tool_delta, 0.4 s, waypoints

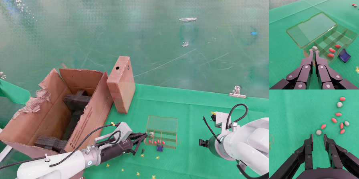R 226 685 265, 11 92 37, 96 0 -29, 25. L -41 685 324, 70 52 50, 58 0 -82, 4. Camera 725, -9 75 66, 99 12 0

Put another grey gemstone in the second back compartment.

R500503503499499502500 L493502500500498500499
